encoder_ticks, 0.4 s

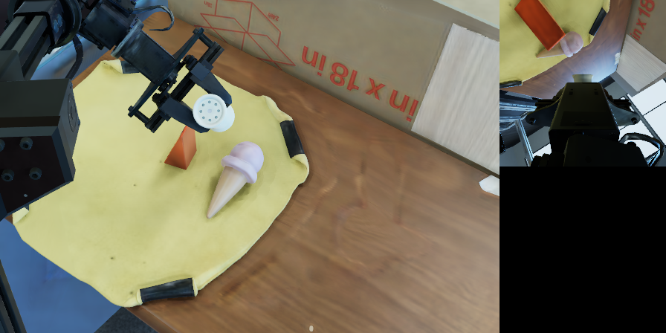R joints 41 15 8 -46 93 -15, 297 103 118, 20 -76 -62, 84 -19 50, 25. Camera 13 -152 549, 47 35 -81, 59 -81 0
2517,2222,2136,1525,3111,1875,25

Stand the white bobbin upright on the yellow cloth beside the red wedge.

2604,2313,2060,1486,3158,1738,0
